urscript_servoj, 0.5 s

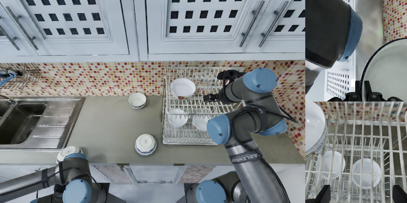R joints -72 -54 -111 -78 84 14, 374 -355 427, 49 2 -87, 3 -100 -1, 88. L joints 27 -161 -121 -136 71 -37, 152 493 85, 52 -31 80, 84 0 -55, 8. Camera -80 -60 983, 63 2 -78, 1 -100 -2
servoj([-1.2553, -0.9437, -1.9294, -1.3635, 1.4629, 0.2486]) # right
rq_move(0) # right
servoj([0.4671, -2.8150, -2.1140, -2.3824, 1.2378, -0.6539]) # left
rq_move(231) # left

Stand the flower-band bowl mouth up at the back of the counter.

servoj([0.4663, -2.7625, -2.1434, -2.4029, 1.2419, -0.6611]) # left
rq_move(255) # left
